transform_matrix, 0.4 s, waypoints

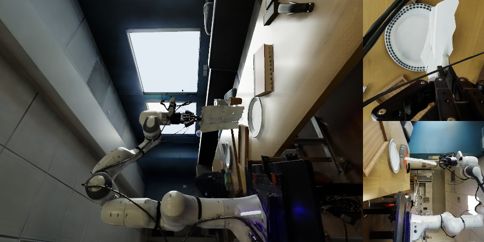R 469 225 349, -1 1 -100, -84 -54 0, 9. Camera 147 -866 408, 27 96 4, 1 4 -100
matrix: 0.535 -0.845 -0.011 0.469 -0.845 -0.535 0.012 0.225 -0.016 0.003 -1.000 0.349; gripper: 0.009

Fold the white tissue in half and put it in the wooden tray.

matrix: 0.664 -0.748 -0.003 0.440 -0.748 -0.664 -0.005 0.274 0.002 0.005 -1.000 0.349; gripper: 0.000
